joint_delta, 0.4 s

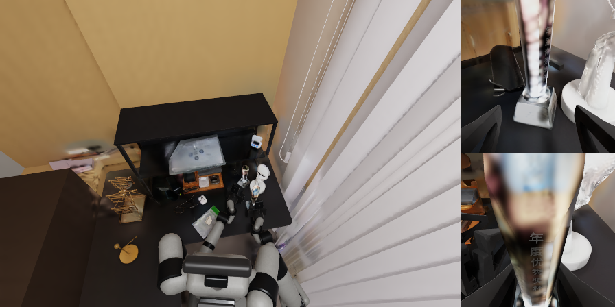R joints 32 43 -7 -140 22 9 14, 435 -164 120, 97 17 -16, 17 -99 0, 35. L joints 18 -5 -28 -101 -16 8 1, 533 -77 91, 92 -37 -13, -38 -93 -1, 67. Camera -92 -29 1199, 63 2 -78, 5 -100 2

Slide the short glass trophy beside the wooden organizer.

R498498501500496492500465 L500500500502499499500501
